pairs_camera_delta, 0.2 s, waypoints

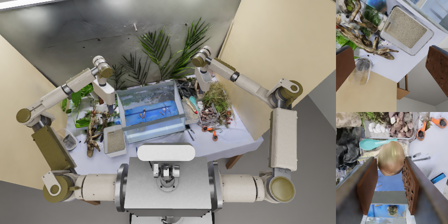R 190 -130 1193, 3 51 86, 24 83 -50, 27. L -342 -29 1114, -12 65 75, 71 59 -39, 80. Camera 1255, -2 -52 -85

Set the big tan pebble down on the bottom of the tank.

R: position x=-65 y=+2 z=-3 rotation rx=+0.3 ry=-0.1 rz=+0.0 grip=-4 | L: position x=+3 y=+0 z=+0 rotation rx=-0.2 ry=+0.0 rz=+0.0
